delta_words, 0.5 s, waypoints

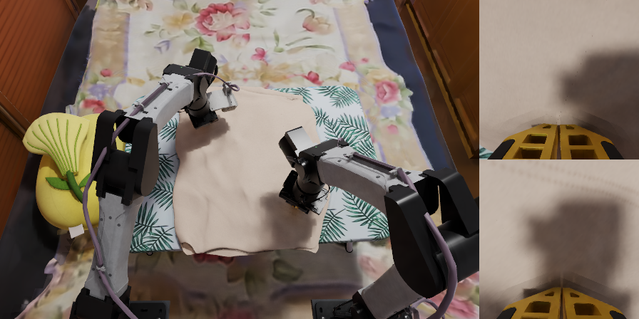R 147 758 301, -1 100 4, 85 3 -53, 0. L -101 754 563, 5 95 30, 39 26 -88, 0. Camera 1065, 0 87 49, 100 0 0

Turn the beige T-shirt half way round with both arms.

R left 3 down 24 near 6 cw 4 tipleft 1 L right 4 down 30 away 1 cw 4 tipright 1
